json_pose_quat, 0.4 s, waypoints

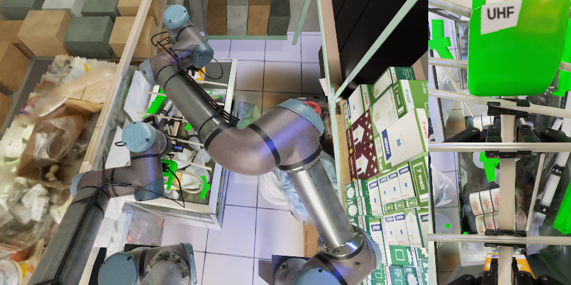R 757 157 122, 11 1 -99, 10 100 2, 17. L 408 194 138, 29 0 -96, 10 99 3, 17. Camera 79 -42 984, 39 8 -92, 7 -100 -6
{"right": {"position": [0.757, 0.157, 0.122], "rotation": [0.055, 0.049, 0.997, 0.008], "gripper": 0.017}, "left": {"position": [0.408, 0.194, 0.138], "rotation": [0.146, 0.051, 0.988, 0.005], "gripper": 0.017}}

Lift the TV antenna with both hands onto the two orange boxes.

{"right": {"gripper": 0.053}, "left": {"gripper": 0.053}}
